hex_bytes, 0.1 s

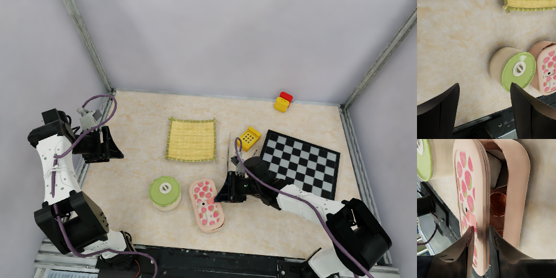R 57 865 292, -77 61 19, 64 75 18, 16. L -305 744 394, 45 78 44, 88 -48 -6, 61. Camera 943, 2 85 53, 100 -2 0

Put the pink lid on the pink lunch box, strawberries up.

7FA7FC808800800800FFF8008008008028068044F4
